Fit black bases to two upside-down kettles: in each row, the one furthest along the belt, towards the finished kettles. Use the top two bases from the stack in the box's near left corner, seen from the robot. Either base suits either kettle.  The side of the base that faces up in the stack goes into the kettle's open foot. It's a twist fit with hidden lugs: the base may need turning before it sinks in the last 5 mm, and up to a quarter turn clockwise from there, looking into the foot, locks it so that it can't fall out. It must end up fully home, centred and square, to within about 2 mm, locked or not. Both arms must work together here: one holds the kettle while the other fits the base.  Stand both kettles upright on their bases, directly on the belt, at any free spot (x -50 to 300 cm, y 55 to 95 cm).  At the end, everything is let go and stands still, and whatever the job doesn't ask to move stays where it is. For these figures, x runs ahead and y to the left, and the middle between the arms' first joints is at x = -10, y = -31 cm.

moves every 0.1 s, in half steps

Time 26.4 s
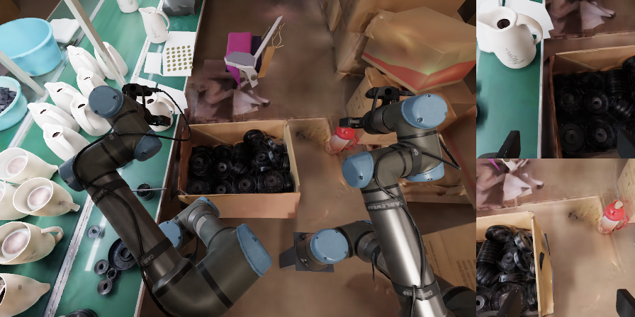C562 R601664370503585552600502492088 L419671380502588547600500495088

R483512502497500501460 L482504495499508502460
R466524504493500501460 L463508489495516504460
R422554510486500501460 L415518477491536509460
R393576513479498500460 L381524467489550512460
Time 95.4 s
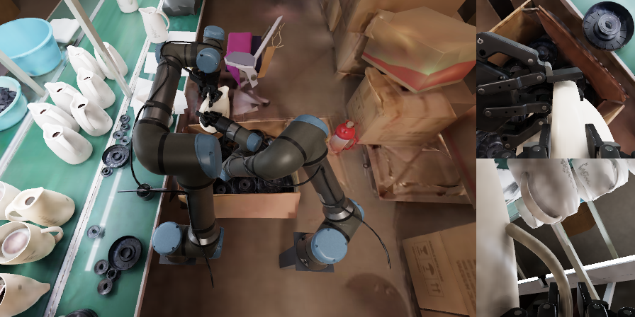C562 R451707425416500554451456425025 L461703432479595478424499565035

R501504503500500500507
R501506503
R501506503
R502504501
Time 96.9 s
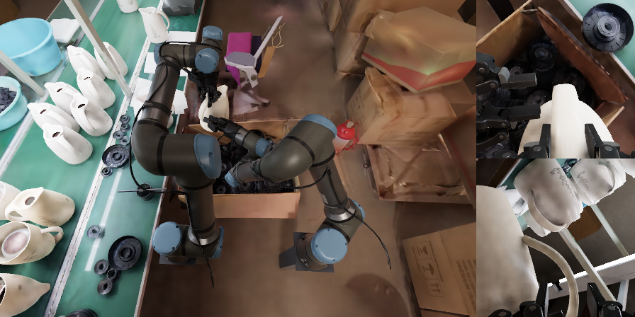C562 R461712418418507556451440436040 L459703431480595478423499564035

R510552478404512530500 L444496477504494497490
R502560480391512534500 L430496469504494497490
R503562479391512534500 L426494469502492496490
R501560478390512531500 L424494468503492495490
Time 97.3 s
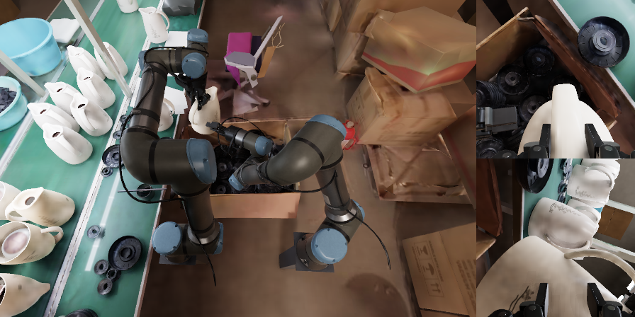C562 R462723415418527551464407492040 L447702425482596479421499561035

R503562479390512531500 L426494469503492495490
R490560481395512530500 L426494469505492496490
R479560484404512530500 L425496471504492497490
R452564488419510524500 L423498470504492497490
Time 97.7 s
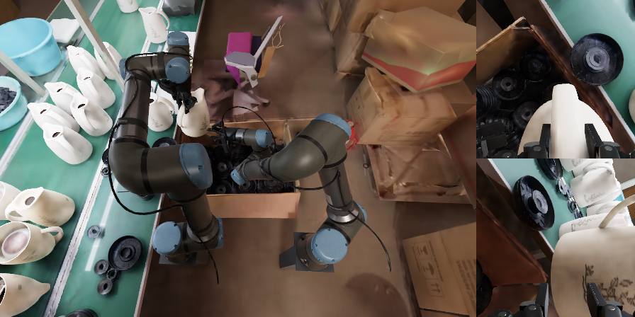C562 R460735412416540535483417553040 L433701420486597480418499557035

R439568490429508521500 L424500468502492496490
R423570490440506518500 L422506467502490496490
R420570488443506517500 L420510468501488498490
R417568489443506517500 L418516467500486500490
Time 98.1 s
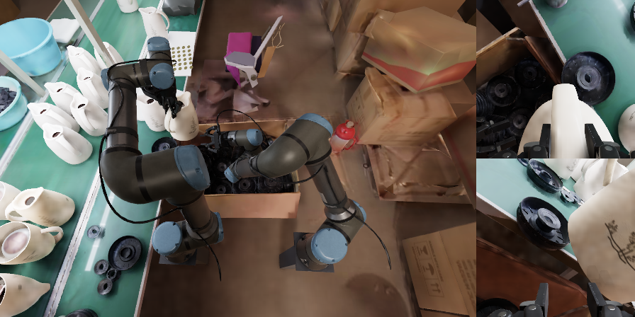C562 R448747410412542523494442582040 L419702414488597480414500552035

R416568491440506518500 L416518466500486500490
R416568491440506518500 L416520466500486500490
R417570489443506517500 L413520467500488500490
R422566489446504516500 L418518467500488500490
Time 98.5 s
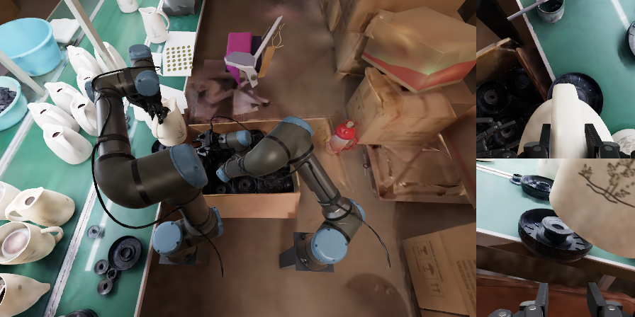C562 R433760409409539512502475597040 L404705407490597479410500544035

R423564490446504516500 L421518469500488500490
R440546493459504512500 L443512478500490500490
R458532493473504508500 L460510485500494500490
R481512494489500503500 L483504493
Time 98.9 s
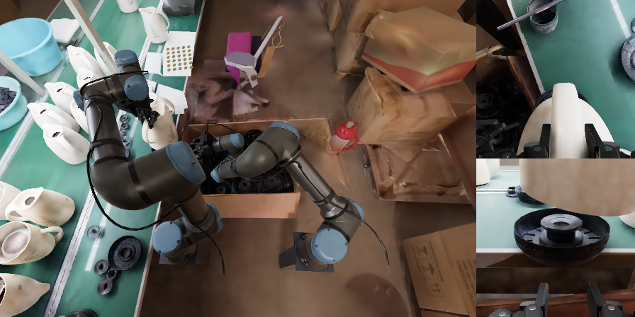C562 R424768408406535506506499600040 L394707403491597479408500539035

R490504497 L492504498
R496498495
hold
hold
R488504496 L499506502
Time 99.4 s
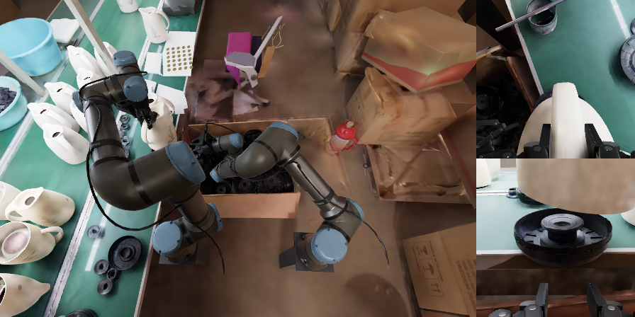C562 R423768408406535505505500600040 L394708403491597479408500539035

R478512495 L497510501498498499490
R459524491 L495518502495498497490
R449534488 L491524500493498496490
R444530490 L490528501493500496490
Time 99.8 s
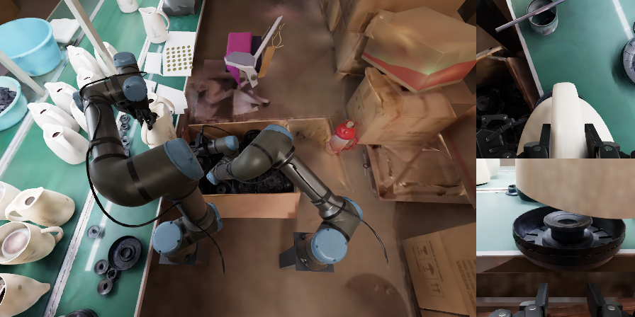C562 R416773407406534505505500600040 L393710404493597476408502538035

R447522492 L490528501493500496490
R455508498 L492530502493500496490
R462504498 L493528501495500497490
R477494501 L496528498
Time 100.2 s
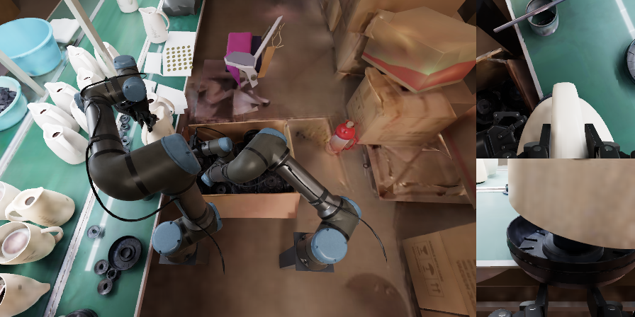C562 R409774406406534505505500600040 L391715404494596473408505538035

R487490500 L499530497
R496488500 L496530486506500497490
R497484501 L492530477513498493490
R498488499 L489530467519498490490
